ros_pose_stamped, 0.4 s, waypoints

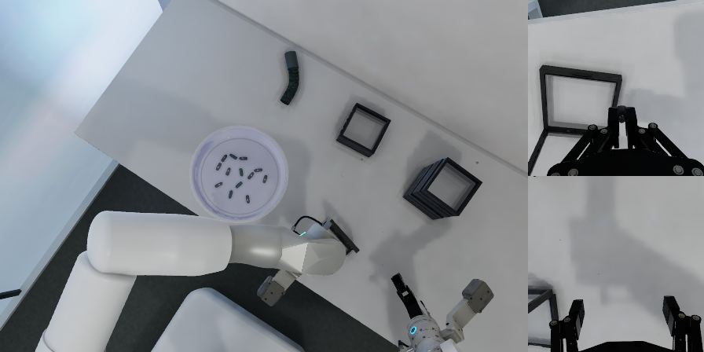R 469 -225 97, 36 12 -93, -30 -92 -24, 72. L 434 14 67, 1 1 -100, 12 99 1, 6. Camera 397 95 1158, 11 7 -99, 53 -85 0
right_pose: {position: {x: 0.4691, y: -0.2253, z: 0.0975}, orientation: {x: -0.966, y: 0.171, z: -0.168, w: 0.094}}
right_gripper: {position: 0.0724}
left_pose: {position: {x: 0.4343, y: 0.0140, z: 0.0674}, orientation: {x: 0.060, y: 0.998, z: 0.004, w: 0.006}}
left_gripper: {position: 0.0062}

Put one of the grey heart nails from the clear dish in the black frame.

right_pose: {position: {x: 0.4691, y: -0.2254, z: 0.0975}, orientation: {x: -0.966, y: 0.171, z: -0.168, w: 0.093}}
left_pose: {position: {x: 0.4314, y: 0.0084, z: 0.0564}, orientation: {x: 0.115, y: 0.993, z: -0.001, w: 0.001}}
left_gripper: {position: 0.0034}
